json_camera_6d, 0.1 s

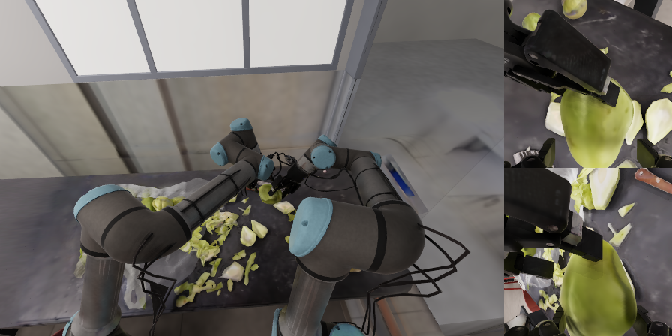R 104 122 954, -61 72 34, 68 25 69, 73. L 57 82 972, 32 78 54, -74 56 -38, 87. Camera 974, -1 -70 -71
{"right": {"position": [0.104, 0.122, 0.954], "rotation": [-0.405, -0.651, 0.642, 0.681, 0.254, 0.687], "gripper": 0.073}, "left": {"position": [0.057, 0.082, 0.972], "rotation": [0.595, 0.276, -0.755, -0.738, 0.560, -0.376], "gripper": 0.087}}

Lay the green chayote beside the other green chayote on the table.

{"right": {"position": [0.106, 0.120, 0.952], "rotation": [-0.405, -0.650, 0.643, 0.681, 0.254, 0.687], "gripper": 0.033}, "left": {"position": [0.053, 0.074, 0.967], "rotation": [0.593, 0.277, -0.756, -0.739, 0.561, -0.374], "gripper": 0.088}}
